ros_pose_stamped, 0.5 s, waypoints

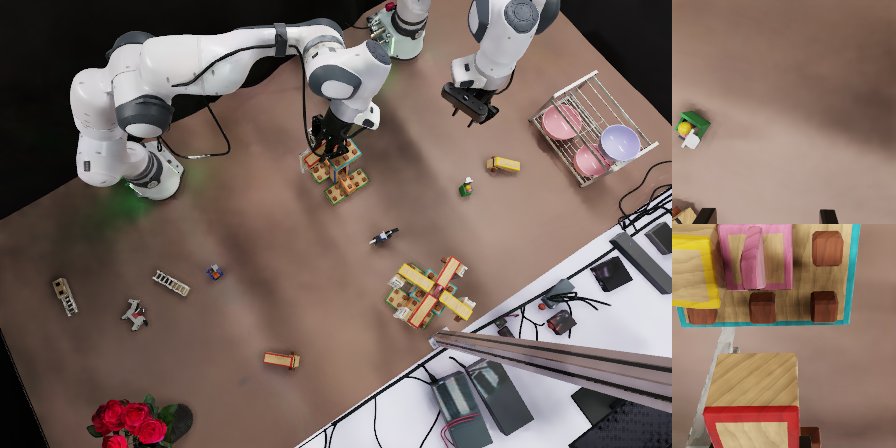R 325 -42 314, 3 -48 -87, 100 6 0, 32. L 461 348 347, 6 -6 -100, -96 -27 -4, 49. Camera 724 -233 1329, -19 12 -97, 53 85 0
right_pose: {position: {x: 0.3252, y: -0.0417, z: 0.3139}, orientation: {x: 0.663, y: 0.705, z: -0.172, w: 0.183}}
right_gripper: {position: 0.0317}
left_pose: {position: {x: 0.4614, y: 0.3479, z: 0.3466}, orientation: {x: 0.795, y: -0.606, z: 0.043, w: 0.006}}
left_gripper: {position: 0.0491}

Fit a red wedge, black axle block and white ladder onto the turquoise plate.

right_pose: {position: {x: 0.3241, y: -0.0401, z: 0.2938}, orientation: {x: 0.664, y: 0.705, z: -0.172, w: 0.182}}
right_gripper: {position: 0.0003}
left_pose: {position: {x: 0.4624, y: 0.3477, z: 0.3468}, orientation: {x: 0.790, y: -0.611, z: 0.045, w: 0.006}}
left_gripper: {position: 0.0489}
